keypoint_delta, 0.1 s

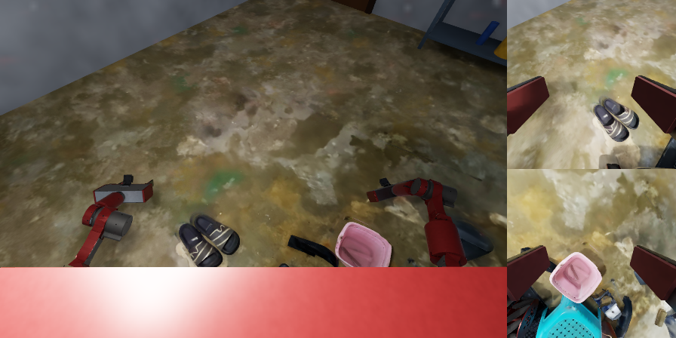R 540 910 491, 10 90 42, 96 -20 21, 92. L -438 792 466, -4 68 74, 100 3 3, 92. Base. Camera 1400, 0 83 56, 100 0 0

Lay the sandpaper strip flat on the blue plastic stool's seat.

R519544478501511450494517479 L500500500501500500501500500
